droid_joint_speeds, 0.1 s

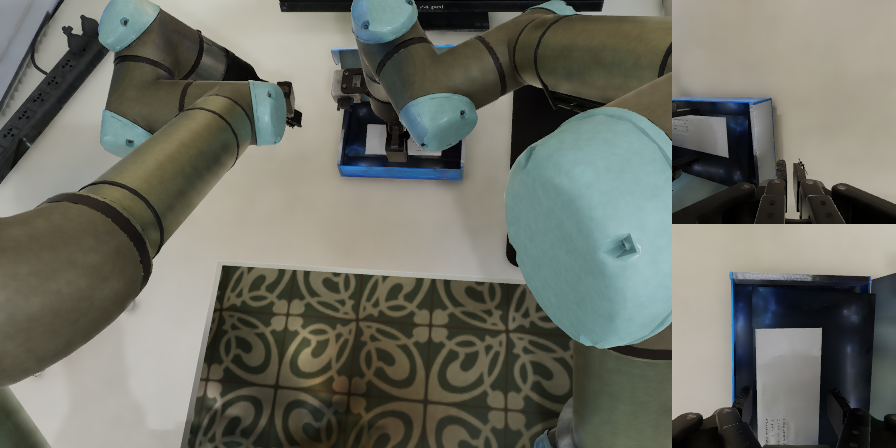R joints 98 -71 114 -137 -92 122, 514 -105 57, 7 -3 -100, 92 -39 8, 64. L joints 66 -62 101 -137 -118 0, 586 54 99, -6 -48 -88, 41 79 -46, 8. Camera 12 12 902, 42 3 -91, -27 -95 -16

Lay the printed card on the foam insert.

[0.01, -0.02, 0.00, 0.02, 0.00, 0.00, 0.27, 0.00, 0.00, 0.00, 0.00, 0.00, 0.00, 0.91]
